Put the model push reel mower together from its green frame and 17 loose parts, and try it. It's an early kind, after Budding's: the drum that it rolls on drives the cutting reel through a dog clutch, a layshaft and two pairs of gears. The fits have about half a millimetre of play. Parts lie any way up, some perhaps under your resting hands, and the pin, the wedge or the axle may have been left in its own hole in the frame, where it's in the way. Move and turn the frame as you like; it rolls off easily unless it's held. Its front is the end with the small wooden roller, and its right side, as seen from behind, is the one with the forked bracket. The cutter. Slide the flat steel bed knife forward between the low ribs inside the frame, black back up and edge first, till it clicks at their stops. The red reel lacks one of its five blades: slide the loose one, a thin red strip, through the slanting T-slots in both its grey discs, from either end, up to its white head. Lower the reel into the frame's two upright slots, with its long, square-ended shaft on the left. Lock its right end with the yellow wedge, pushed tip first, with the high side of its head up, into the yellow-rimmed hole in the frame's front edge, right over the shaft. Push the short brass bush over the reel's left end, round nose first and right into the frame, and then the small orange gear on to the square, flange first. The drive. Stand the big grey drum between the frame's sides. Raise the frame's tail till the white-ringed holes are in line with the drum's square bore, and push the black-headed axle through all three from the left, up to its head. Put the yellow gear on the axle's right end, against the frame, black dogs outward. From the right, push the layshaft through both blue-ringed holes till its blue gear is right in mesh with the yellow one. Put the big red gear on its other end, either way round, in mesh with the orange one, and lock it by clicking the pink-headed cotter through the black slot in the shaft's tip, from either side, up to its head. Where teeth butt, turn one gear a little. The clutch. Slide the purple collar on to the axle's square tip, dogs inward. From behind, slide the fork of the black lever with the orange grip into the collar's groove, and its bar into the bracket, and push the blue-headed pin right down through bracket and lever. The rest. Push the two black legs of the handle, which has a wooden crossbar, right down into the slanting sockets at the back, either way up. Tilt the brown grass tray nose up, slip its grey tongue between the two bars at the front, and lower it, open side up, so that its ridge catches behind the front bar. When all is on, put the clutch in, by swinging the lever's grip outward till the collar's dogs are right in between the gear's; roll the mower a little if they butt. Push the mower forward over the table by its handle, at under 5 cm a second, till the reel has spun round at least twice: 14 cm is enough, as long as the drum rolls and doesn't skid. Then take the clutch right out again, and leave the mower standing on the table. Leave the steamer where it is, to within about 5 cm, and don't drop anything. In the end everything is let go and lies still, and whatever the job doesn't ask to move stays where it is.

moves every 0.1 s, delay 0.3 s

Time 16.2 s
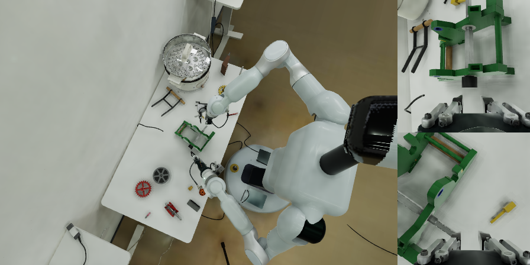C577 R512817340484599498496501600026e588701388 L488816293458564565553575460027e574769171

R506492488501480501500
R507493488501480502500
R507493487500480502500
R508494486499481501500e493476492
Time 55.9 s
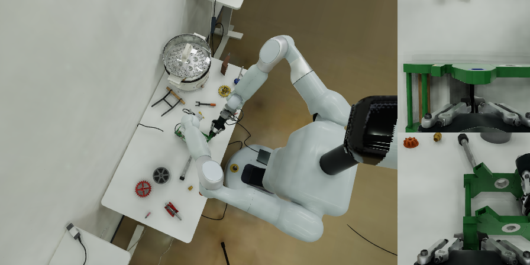C577 R516824317456572446420497560020e583690386 L486832322499600501581502441006e511708249

hold
R501500500500500500518 L499500501501501501518
R501500500500500500518 L499500501501501501518
R501500500500500500515 L500500500500500500514
R500499500500500500505
hold
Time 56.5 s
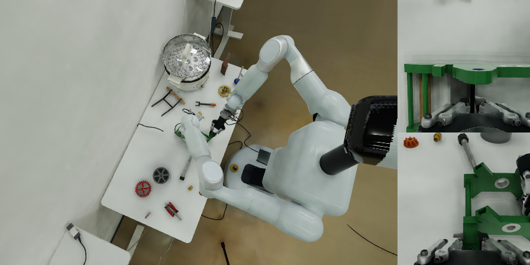C577 R516825317457572446420497560032e583690386 L485831323498600502580503441019e511708249

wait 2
R503492505 L501491500
R507486511 L501482500
R512480517 L500468496503502500500
R515478519498502500500 L500459491506504500500
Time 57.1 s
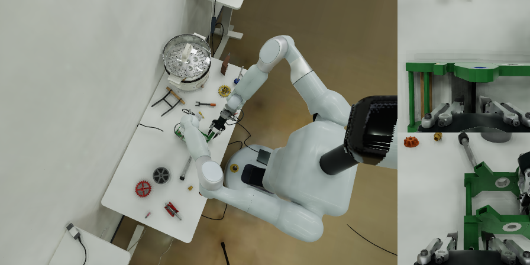C577 R517824318457572445420498560036e585689387 L486831323499600502580502440023e510706247

R517486515494505499500 L501460486510505499500e483477448
R517495510490508498500 L505465485512507498500e486484441
R517501507490509497500e527513513 L506472484511506498500
R521503510490511497500e533514513 L507474483514505497500
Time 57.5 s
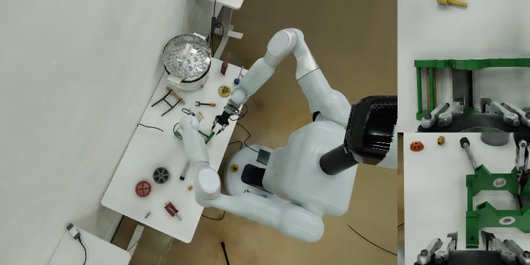C577 R523816324455569443422502563036e595685391 L485815319499599512577508436023e506697232

R524500512488514497500 L508474479517504496500
R518501509492510497500 L504485481510501497500
R520502514494511496500 L506491483510499496500
R524499518493515496500 L507492480515498495500
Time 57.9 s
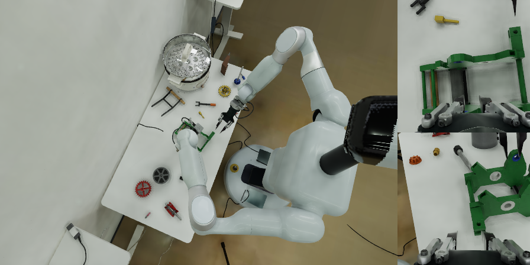C577 R532817327449563441433515573036e606688395 L487805311505595531574518435023e504694210

R520500514495511497500 L501499477510496496500
R519500515498510497500 L505501483508495496500
R521499520499513496500e546500504 L506498484511494495500
R523500521499513496500e548502503 L501501477508493495500
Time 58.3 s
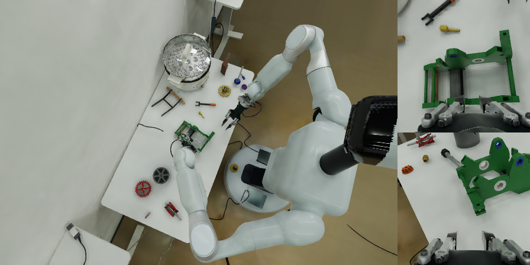C577 R540817333444561445446523581036e620690398 L488802305508588547577524441023e506696190

R521498522502512497500 L502501480507492496500
R524499524505511495500 L502498483508491497500
R526497524504511495500 L500501478507490496500
R524495525506510496500 L501500480506489496500
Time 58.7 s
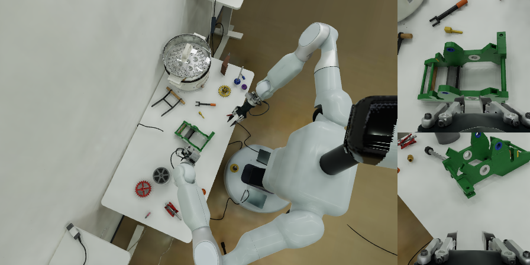C577 R550818341440567456461524589036e638690398 L488801297507581559584527453023e512699177

R523495526508509496500 L499500481505488497500
R517492524508509497500 L499501480504488497500e519510473
R513489526508509498500e553517468 L498501477503486498500e521509472
R522493525511504495500e530497480 L497501476503484498500
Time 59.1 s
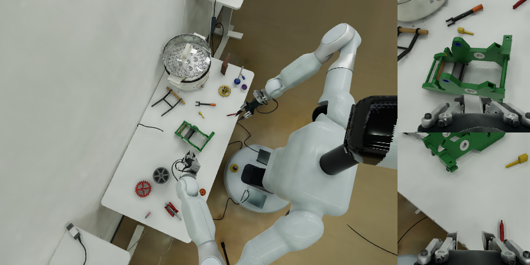C577 R563820350445578468470518594036e660694392 L487801290501575566591527468023e518701166

R520498517508502495500 L500501483502489499500
R518499514507500495500 L499501480501488500500
R520501518510498494500 L495500475502483500500
R507509510506499497500 L496502470500481500500
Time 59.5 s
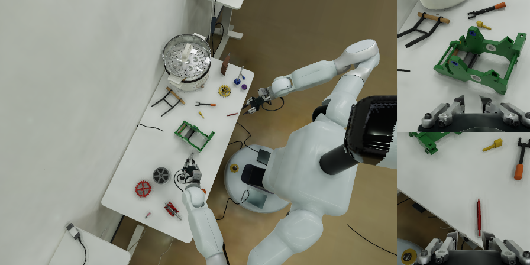C577 R571817360449584484478505597036e682701381 L485801281487572568596526490023e526703155

R493517500e467489525 L497503471499481500500
R494513498e470489522 L497501473499482501500
R501507498 L497502472497482502500
R501502500 L497501472496482503500
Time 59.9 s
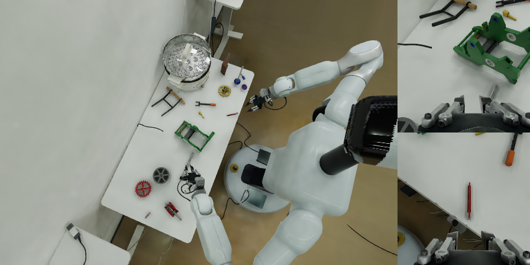C577 R572821363451587489478499597036e681699382 L482801269468572562595528517023e533703149

L498501473496483503500
L498503472496483503500
L498504472495483503500
L498506472494483504500
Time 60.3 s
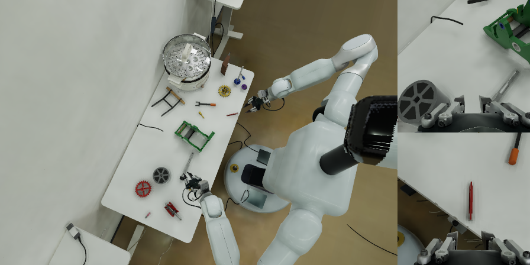C577 R572822363452587489477500597036e676697386 L479801257449572546585534541023e536704146

L498506474494483505500
L500510474493484504500
L500511473492485504500
L500513473492485505500
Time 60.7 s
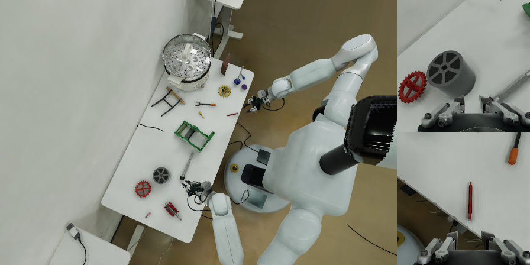C577 R572822363452587489477499597036e676697386 L476803244434571524568544559023e535708148

L499514473492484505500
L499516473491484505500
L498516473491485506500
L500519472490485506500
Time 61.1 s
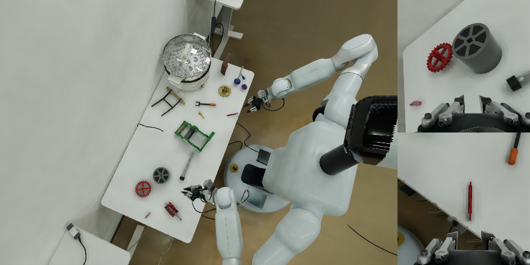C577 R572822363452587489477499597036e676697386 L476807232426567498549556567023e530716155

L499519472492488505500
L500512486495492503500e563571484
Re496496502 L500504491496495502500e594593481
Re496496503 L502509476494489502500e594585487
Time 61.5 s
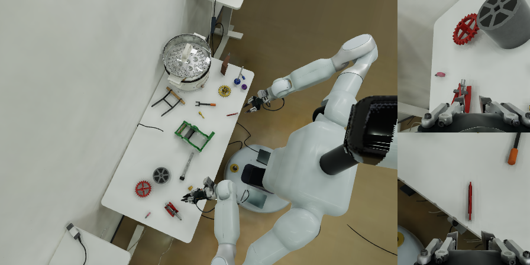C577 R572822363452587489477499597036e675697386 L475813224422560479533567567023e533730160

L500515454494486504500e578562493
L504517459495489501500e548533496
L506512481498496498500
L500501497
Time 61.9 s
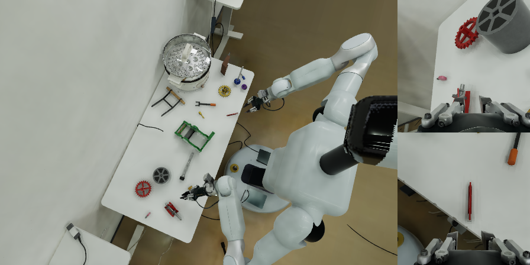C577 R572822363452587489477499597036e675697386 L474815220421554471524571566023e548747159

hold
hold
hold
hold
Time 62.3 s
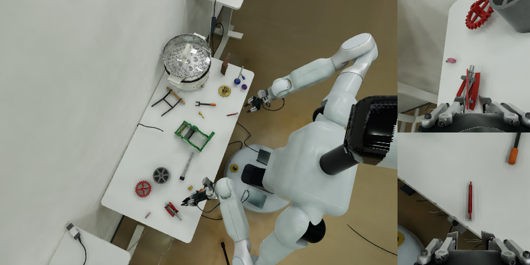C577 R572822363452587489477500597036e675696386 L475816218422555469524571566023e555752159

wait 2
L496503497498499500500
L494505494498498500500
L493505495498497501500
L495505496
L496505496498498500500
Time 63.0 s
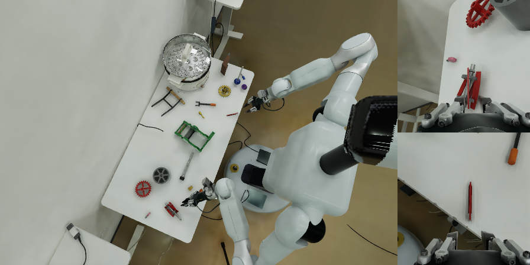C577 R572822363452587489477499597036e675696386 L474817216423554467523572565023e555752159

L496505496
L495504497498498500500
L496504497
L498502499
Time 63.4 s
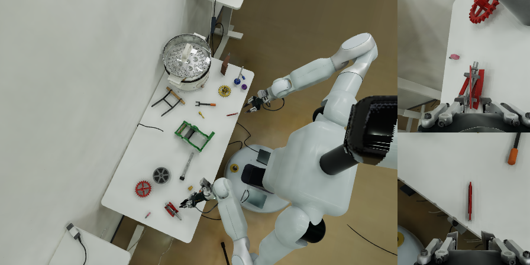C577 R572822363452587489477499597036e675696386 L472819214423553464521574564023e555754160

hold
hold
hold
hold
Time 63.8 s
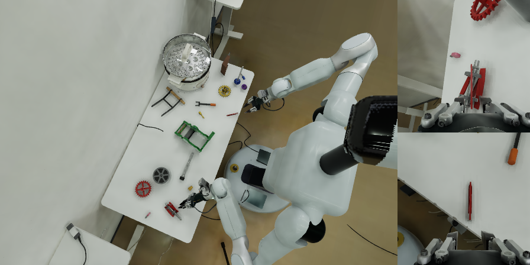C577 R572822363452587489477499597036e672696388 L471820214423552463520574564023e554754161

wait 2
R491507499500501500494 L490504499
R484513498500502500494 L482508497501500499500
R487513496500499499495 L483506496
R491512496 L486504494e486491500
R493512497 L489506494e484489500
R496512497 L489504494
R499511497 L492504496
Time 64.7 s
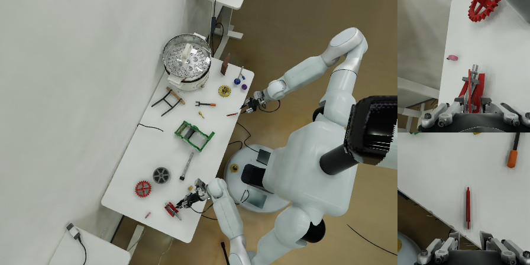C577 R565827363451587490479500598031e659694394 L465824213424554463521573565023e551753162

R500508498 L494502496
R500507498 L495502497e490492500
R499507498 L495503497e488490500
R498507498 L493501496
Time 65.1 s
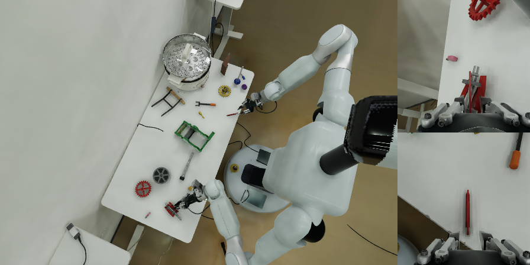C577 R564830362452587490478500598031e650693397 L462826212424554463521573564023e547750163

R498507499 L494502496
R499504499 L496501496
R501502499 L498500497e496496500
hold
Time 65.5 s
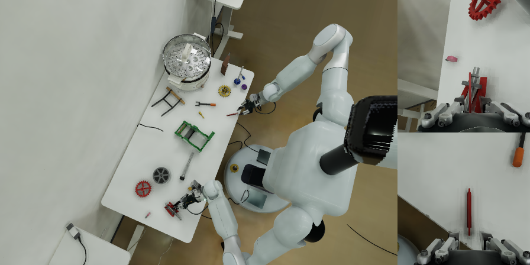C577 R563832361452587490478500598031e646693398 L460827211424554463521574564023e544748163

hold
L499499498
L499499498
hold
